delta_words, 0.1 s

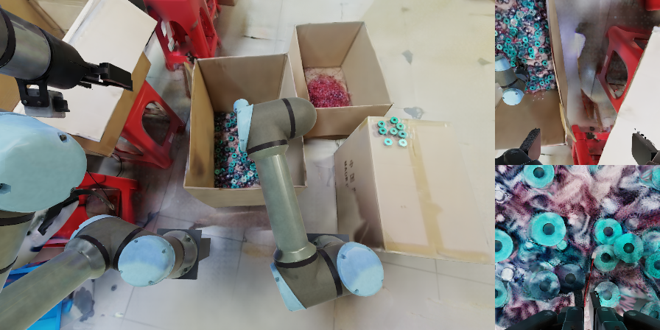R -10 1092 576, 10 99 3, 30 0 -95, 9. L -310 355 317, -1 89 45, -100 -3 5, 87. Camera 1151, -1 94 33, 100 1 0

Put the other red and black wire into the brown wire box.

R left 4 down 7 near 1 ccw 1 open 1 L open 1
